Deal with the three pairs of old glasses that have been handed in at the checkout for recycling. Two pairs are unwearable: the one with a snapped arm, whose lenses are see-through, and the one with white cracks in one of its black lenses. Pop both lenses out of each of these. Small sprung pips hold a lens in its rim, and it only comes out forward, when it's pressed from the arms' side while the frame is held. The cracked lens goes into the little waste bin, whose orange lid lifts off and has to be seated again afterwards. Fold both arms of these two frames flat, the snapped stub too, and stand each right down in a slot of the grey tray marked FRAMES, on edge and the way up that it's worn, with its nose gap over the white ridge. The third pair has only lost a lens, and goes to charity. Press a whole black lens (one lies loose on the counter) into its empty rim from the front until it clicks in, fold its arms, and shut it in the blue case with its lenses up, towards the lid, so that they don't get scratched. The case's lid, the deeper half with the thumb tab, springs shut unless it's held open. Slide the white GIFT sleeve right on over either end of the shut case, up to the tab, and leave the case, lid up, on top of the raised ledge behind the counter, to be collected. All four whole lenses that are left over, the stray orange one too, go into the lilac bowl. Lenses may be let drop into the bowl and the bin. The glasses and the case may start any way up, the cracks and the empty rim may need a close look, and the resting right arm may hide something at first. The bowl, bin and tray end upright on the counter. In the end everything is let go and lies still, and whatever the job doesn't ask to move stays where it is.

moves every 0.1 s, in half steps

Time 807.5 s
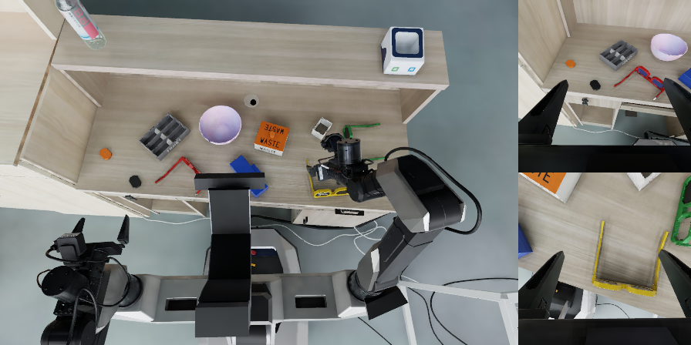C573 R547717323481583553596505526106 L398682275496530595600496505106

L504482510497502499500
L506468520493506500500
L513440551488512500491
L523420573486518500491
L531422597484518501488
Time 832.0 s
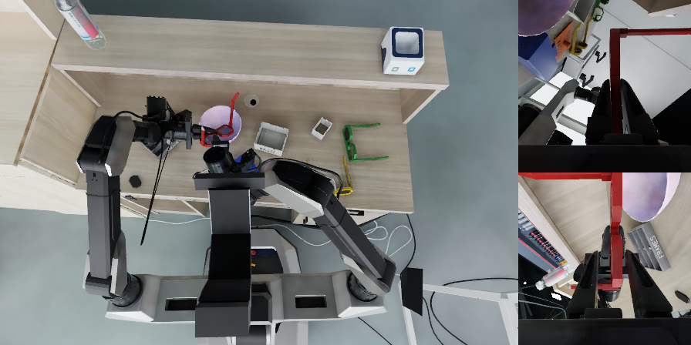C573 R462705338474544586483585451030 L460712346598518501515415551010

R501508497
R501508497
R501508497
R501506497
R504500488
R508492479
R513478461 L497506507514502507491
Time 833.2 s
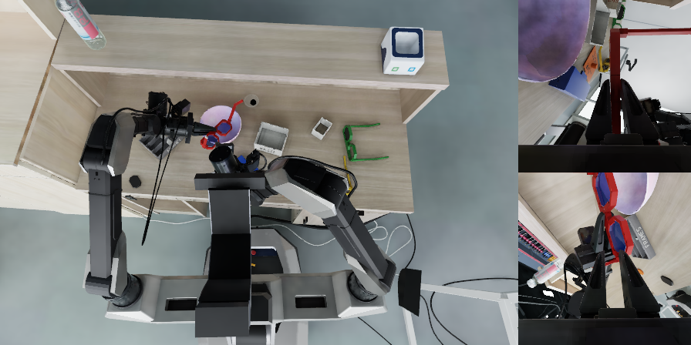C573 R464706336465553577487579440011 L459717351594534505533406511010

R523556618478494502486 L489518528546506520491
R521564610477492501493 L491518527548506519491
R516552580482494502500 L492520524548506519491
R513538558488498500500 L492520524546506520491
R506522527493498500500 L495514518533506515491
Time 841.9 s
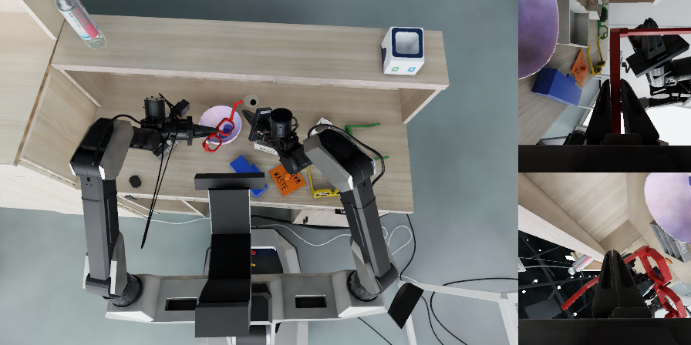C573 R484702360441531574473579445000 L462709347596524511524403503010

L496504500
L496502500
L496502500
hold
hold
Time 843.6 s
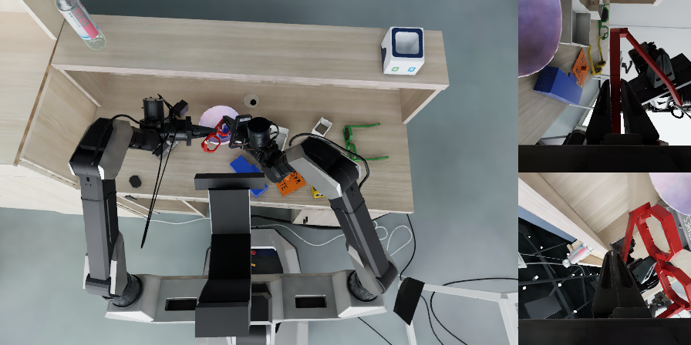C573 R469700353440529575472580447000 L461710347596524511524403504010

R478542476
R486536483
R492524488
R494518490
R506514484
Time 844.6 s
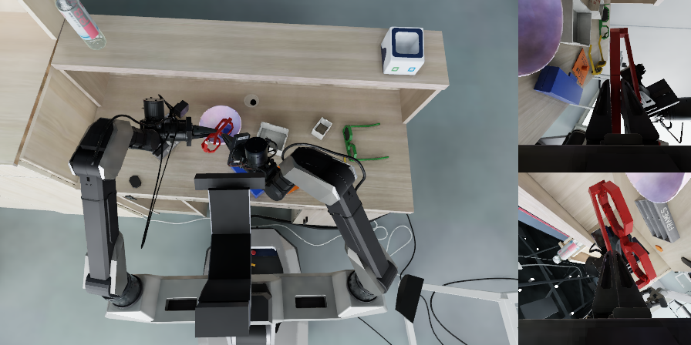C573 R467703340441531574473579445000 L461710347596525511524403504010

R463478443
R463480443
R463478443
R459478443
R451476467502494503500
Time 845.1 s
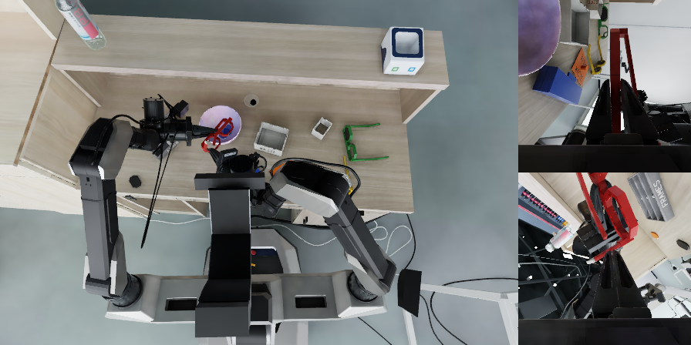C573 R459699327440531574474579445000 L461710346596524511524403504010

R456482505
R482490535
R506502543
R516506537
R520516535
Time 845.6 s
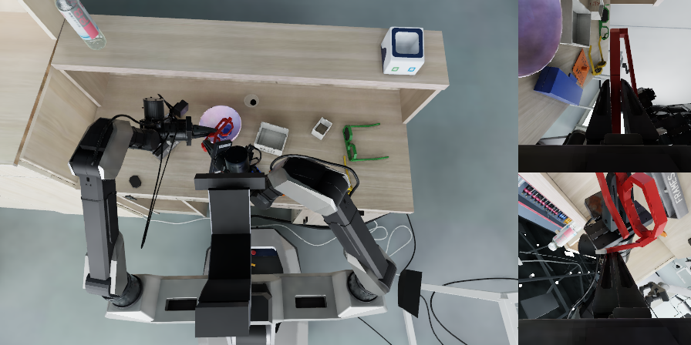C573 R456696333439529573473579446000 L461710347596525511524403504010

R516522528
R517528530
R516528528
R510520520
R505520511
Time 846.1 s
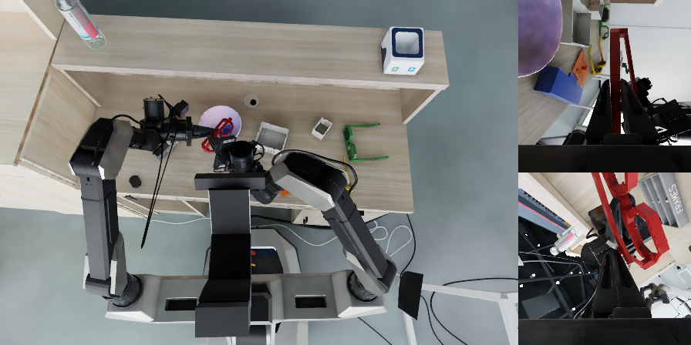C573 R458699337439529574472579446000 L461710347596524511524403504010

R503522508
R504526510
R505528508
R506530506
R504532507
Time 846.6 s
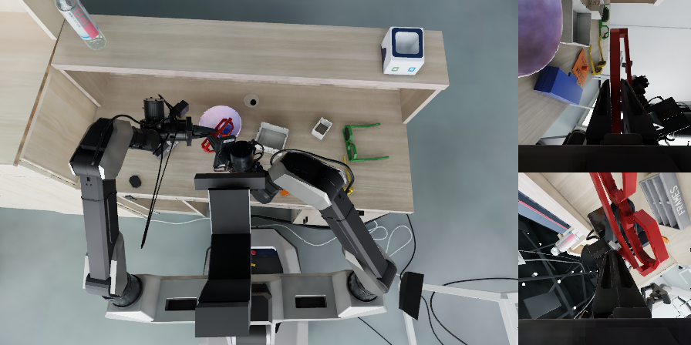C573 R458701338439528574471580447000 L461710347596524511524403504010

R505528504
R505522504
R504516502
R504516502
R504516502
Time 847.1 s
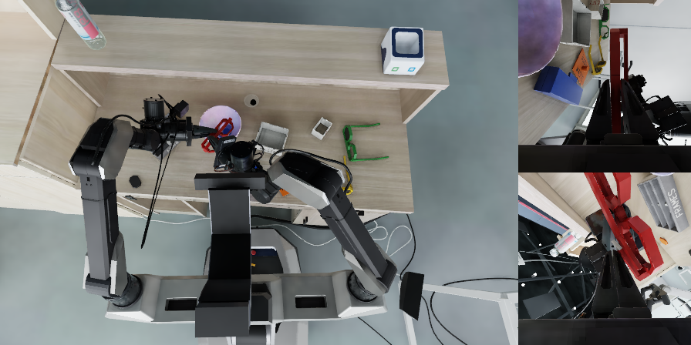C573 R458702339439528574471580447000 L461710347596524511524403504010

R504516502
R503512501
R503508501
R502506499
R502504499
R502504499
R502498499
R504492500
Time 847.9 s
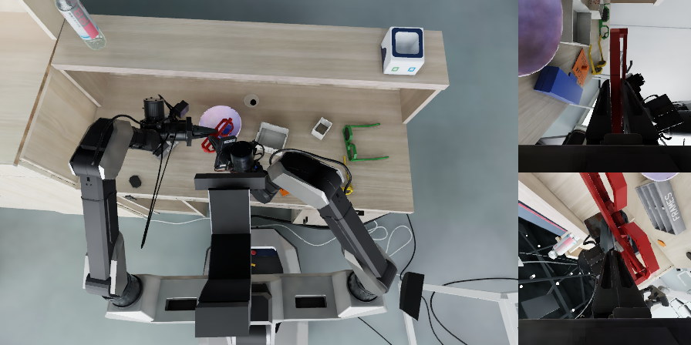C573 R459704339440529574472580446000 L461710346596525511524403504010

R528490484 L496498500502500503491
R552488469 L489498502506502506491
R583500466488496500514 L466500510520504520491
R604504469478492502507 L443506515529506534491
R625502480472494501506 L432508520529504538491
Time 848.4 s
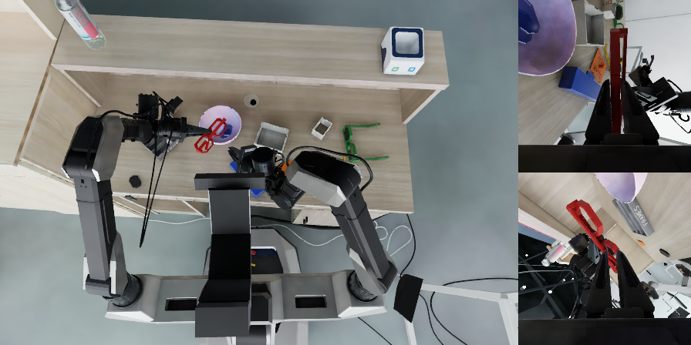C573 R476710331438542566479572434008 L454710347592538511539409485010

R631504478467492500500 L435510520532504539491
R633510477467492500508 L436518515532506539491
R633510482468494499506 L435522513531506537491
R632514480467492500509 L433528514531504537491
R632514480468492499506 L433532514532504539491
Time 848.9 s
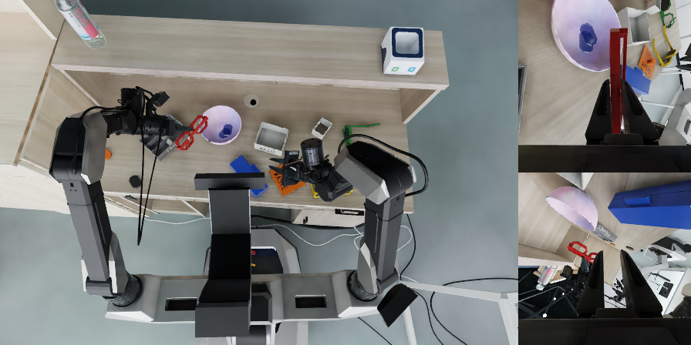C573 R508719322433563540490545411019 L438714352576562522564437456010

R634516483467496497509 L434540509532506539491
R631520483467496497506 L434542509534506538491
R630520488469494496509 L433548510531506537491
R630522488467494497506 L433552510531506537491
R630526488467496497500 L434558509531504537491
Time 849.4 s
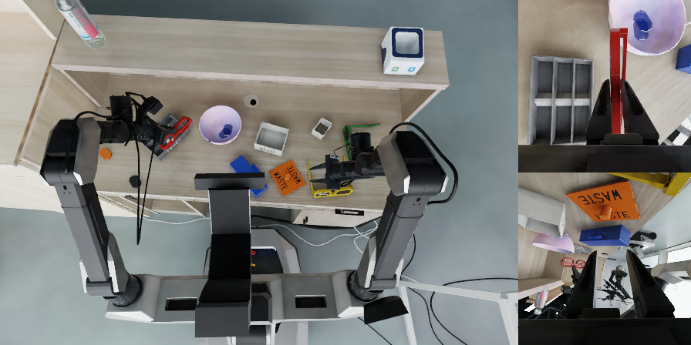C573 R541726313434574510502515401032 L422722356555573540575479437010

R631534485463496495500 L437562505530504536491
R630536484462496496500 L452552500520504528491
R628538485462496496500 L465544497510500520491
R598534490472498497500 L480526498504500510491
R566526496482498497500 L491516496
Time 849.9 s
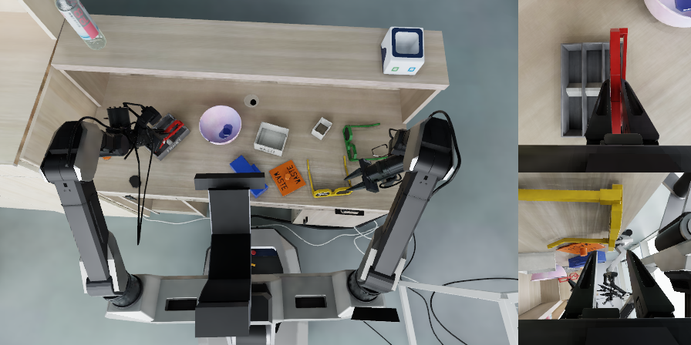C573 R569734307437576483508484402032 L414730356543575550574501433010

R531512500493498500500 L493510497
R511504510 L494510499
R502500511 L494510499
R500498512 L496510498
R499498510 L496508498
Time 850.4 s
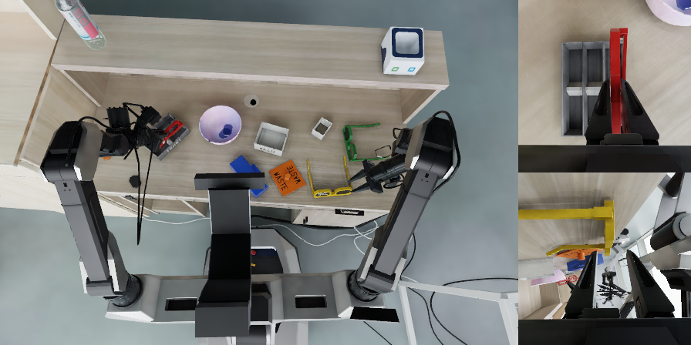C573 R572735307437575480508481402032 L414731356543575550574501433010

R499498510 L497506499
R500498507
R500498507
R500500504
hold
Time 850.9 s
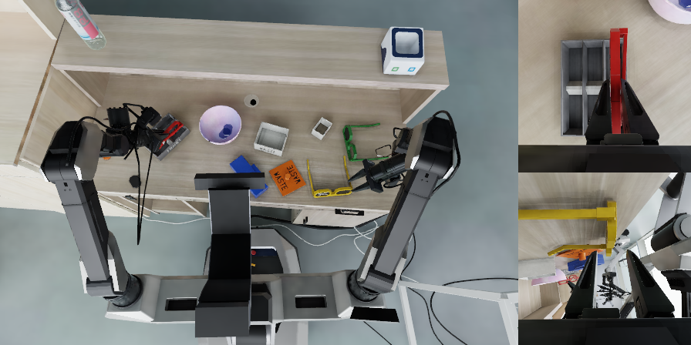C573 R572735307437575481508482402032 L414731356543576550575501433010

hold
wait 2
R492508498 L498506501
R484518494 L498514501502500503491
R479520490 L500518500
R479518490 L503518498
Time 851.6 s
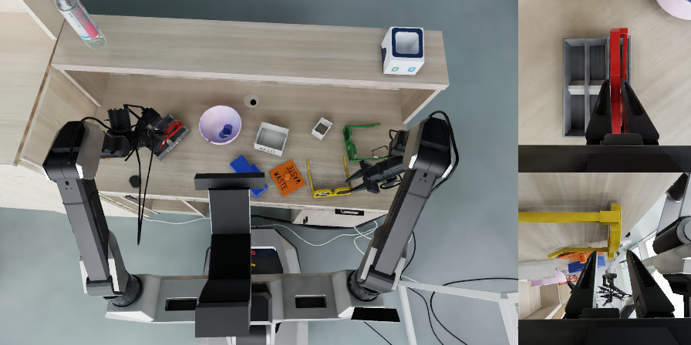C573 R570738307438576483508484402032 L413733357541576551575504434010

R486516493 L503516498
R486516493 L503514498
R488514493 L503510498
R487512491 L503510498
R487514491 L504510500
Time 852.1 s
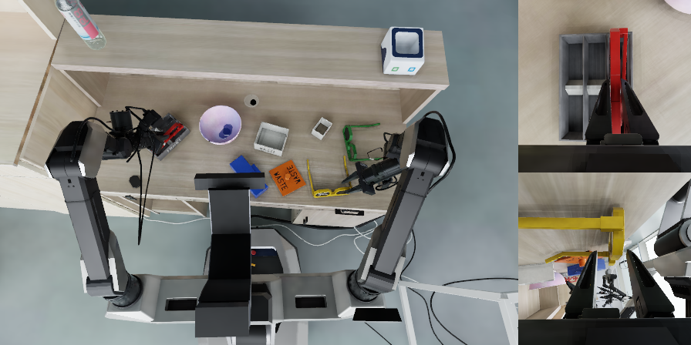C573 R567741307438576483508484402032 L413736357541576551575504434010

R487514491 L503512498
R493508493 L503508498
R497504495 L503504498
R498502497 L503500498
R498502497 L503500498
R498502497 L504500500
R498502497 L504498500
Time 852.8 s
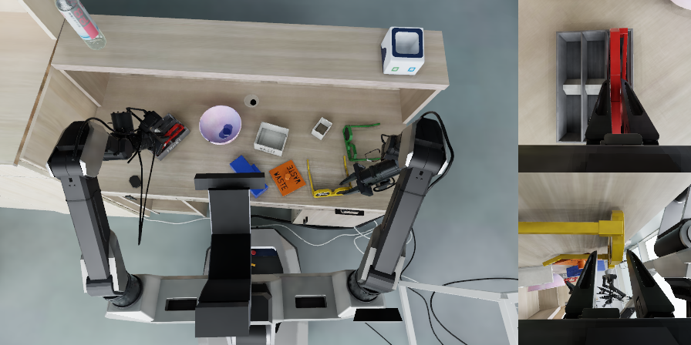C573 R566742306437576482508484402032 L413737357541576551575503434010

hold
hold
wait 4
L501506502
L502512503
L502514503
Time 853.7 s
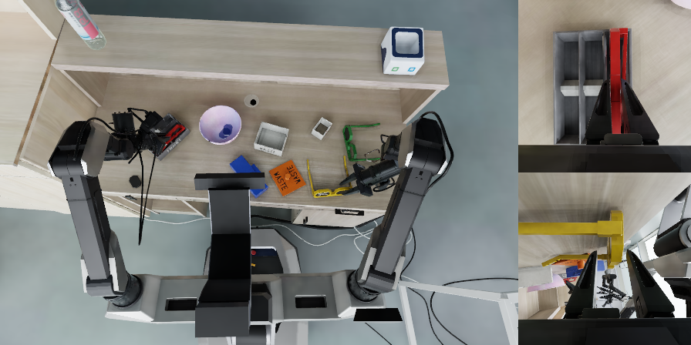C573 R566742306437576482508483402032 L413739357542576550574503433010

L501514502
L499510503
L499512503
L498514501
L500500500
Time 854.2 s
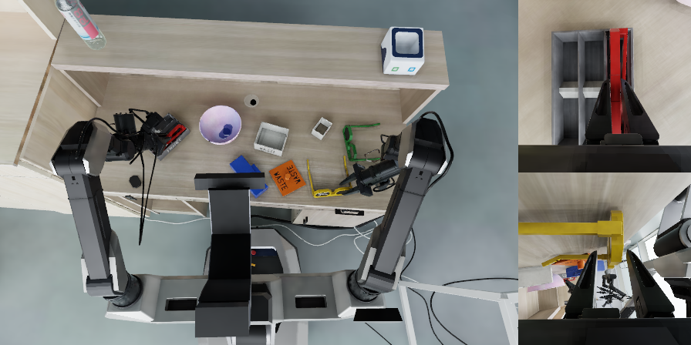C573 R566742306437576482508483402032 L413740357542575551574504433010

hold
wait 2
R500500500500498500468 L500500500500500500515
R500500500500498500468 L500500500502500499515
R500500500500500500483 L498500501502500499511
R501500502502500499492
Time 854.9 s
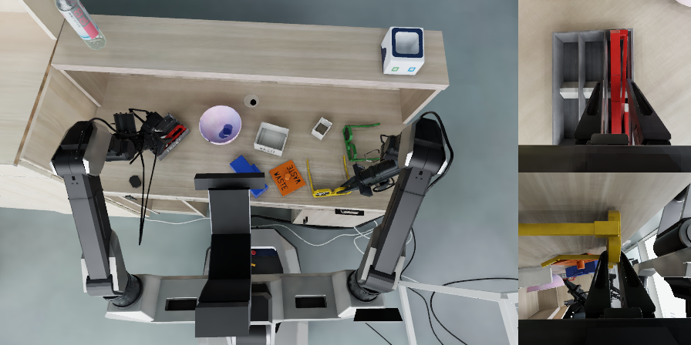C573 R566742306437576482508483402010 L413740357542575551574504433023

R501500502502500499492
R500500500500500500492
hold
L493490493
L490482488
L485476488
L490480495
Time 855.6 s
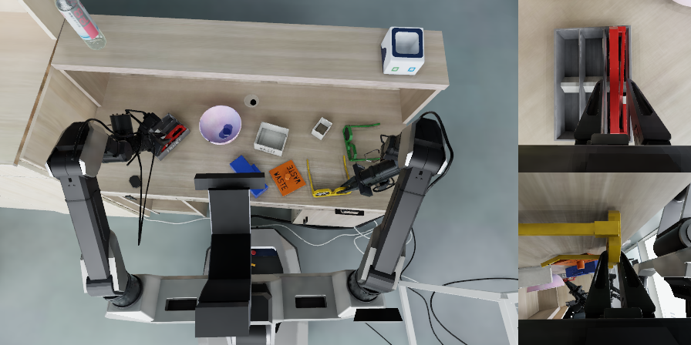C573 R566742306437576482508483402010 L412737356542575551574504433023

L491486494
L495488492
L492486491
L491484494
L490486492
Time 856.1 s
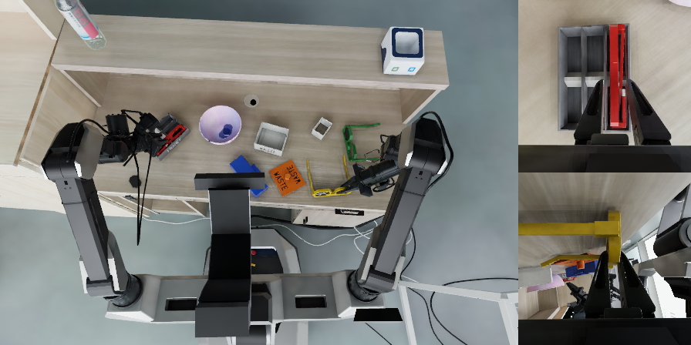C573 R566742306437576482508483402010 L411735354542575551574504433023

L493486493
L495492496
L496494498
L497498499
hold
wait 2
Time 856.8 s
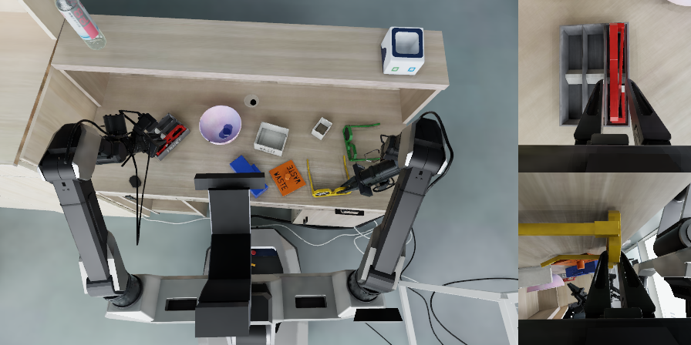C573 R566742306437576482508483402010 L410734353542575551575504433023

hold
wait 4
R500486500 L519488497498506494500
R500474500 L540476496498512485500
R493452504507496500492 L579450497498522468500
R488436510514494500492 L610432494495530456500
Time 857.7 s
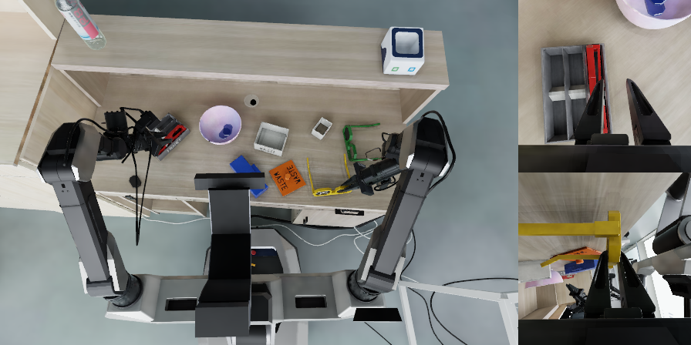C573 R565737306438576483510485402010 L420727351560568543566490425023

R471440518531484504492 L622426494495532451505
R457450525548478508492 L622424494497534450505
R452458528552476507492 L622428491495534451505
R452458526550476508492 L624430490494534449500
R451460527550476508492 L626432489494536449500
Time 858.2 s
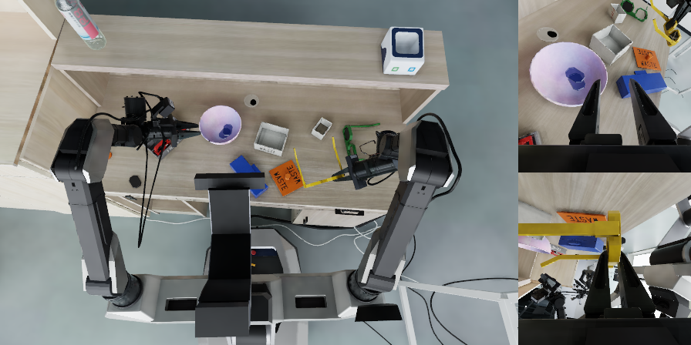C573 R555727313435576501528525407010 L450707349593533517530462412030

R451460527550476508491 L624434490495536451500
R450460525550476508491 L624432490497534450500
R451460524550476508491 L622434486498534452500
R451460524550476508491 L595456485501526464500
R450462525550476508491 L568474487503518475500
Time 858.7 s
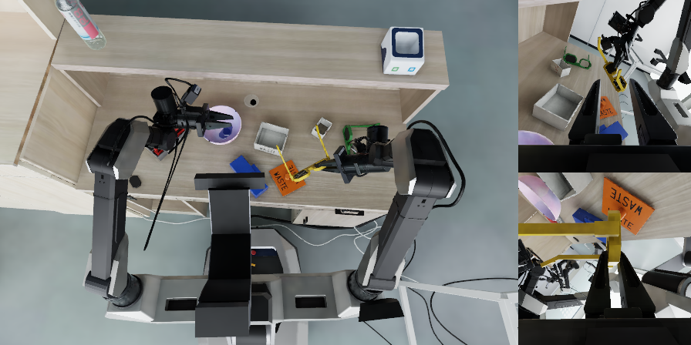C573 R543719320428567518542564436010 L476690346599495491490452413030

R450462525550476508491 L533492493504510488500
R451462524550476508491 L514502496507504496500
R451462524550476508491 L504500500
R451462524549476509491
R450464522548476508491
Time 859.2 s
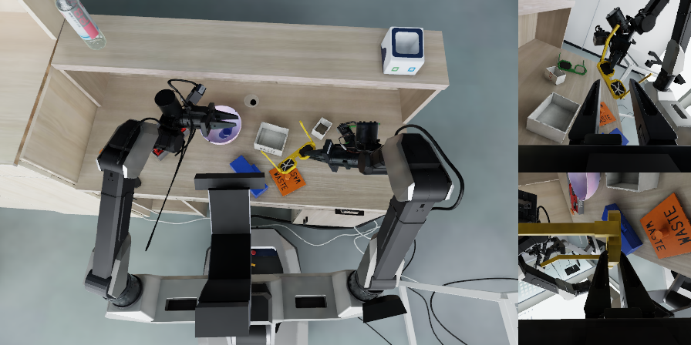C573 R531710327419551529547586480010 L479690346599491488486455412030

R450466522549476507491 L503502498
R450466522549474509491
R450470522546474509491
R452472526548476508491
R451468527549476509491
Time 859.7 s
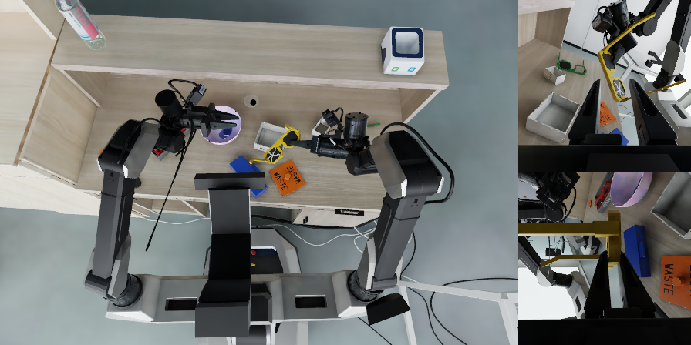C573 R519700334410532528540587530010 L479690346599491488485455412030

R451470527549476509491
R451470527548476508491
R451470527548476508491
R451468527548476508491
R452470526548476508491
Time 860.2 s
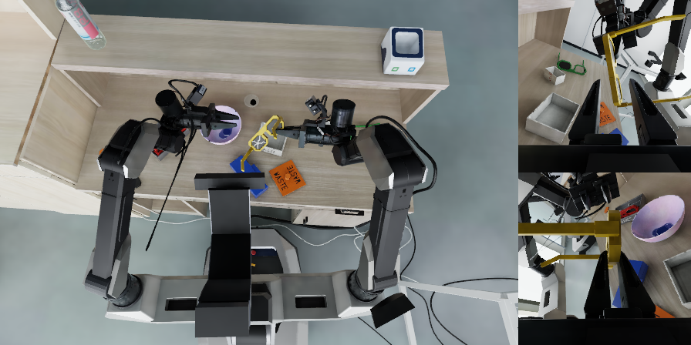C573 R507692340403515518524565572010 L479690346599491488485455412030

R452470526546476509491
R464480521535482506491
R474488514522488505491
R488496508508494502491
R495500503
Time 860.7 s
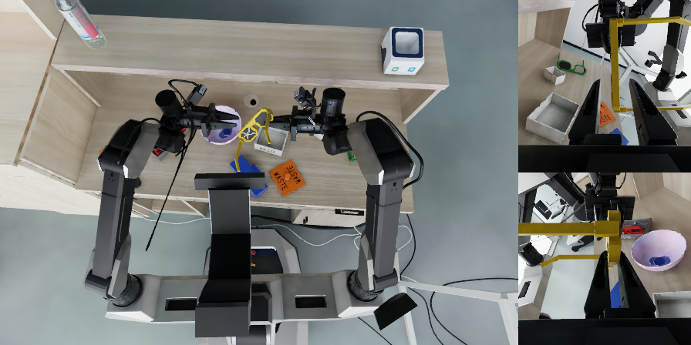C573 R501688344401508510512547587010 L479690346599491488485455412030

hold
hold
hold
L515498498499498498500
L530496495496496498500
L538498490
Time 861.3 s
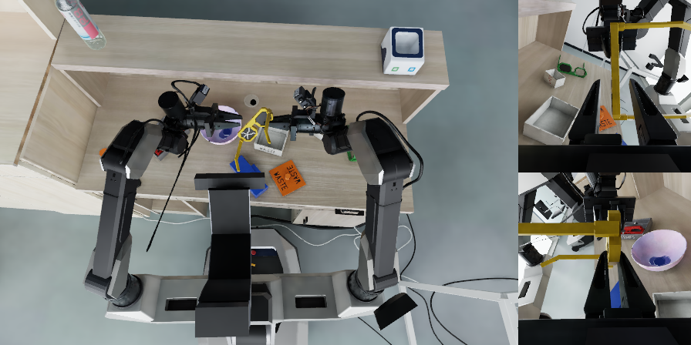C573 R501688344401508510512547587010 L483689345599490490486454412030

L534500490
L525500494
L519500497
L516500499497498499500
L516498499
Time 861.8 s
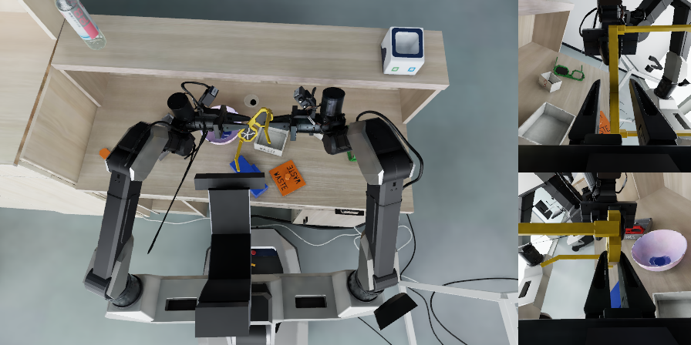C573 R500688344401508510512547587010 L488689344599489490486453413030

L515500498
L515498498
L512500500
L506500501
hold
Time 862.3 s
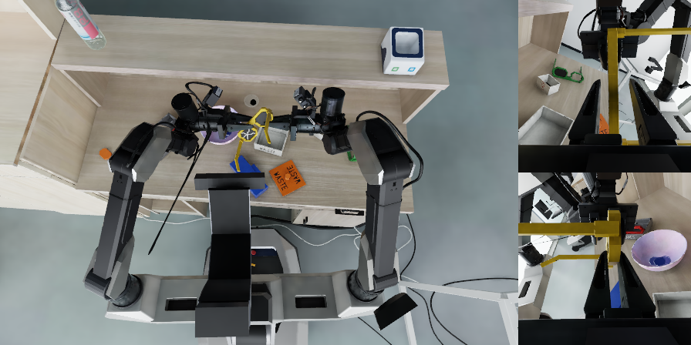C573 R500688344401508510512547587010 L491688344599489490486453413030

hold
hold
hold
hold
hold
L500502500500500500470
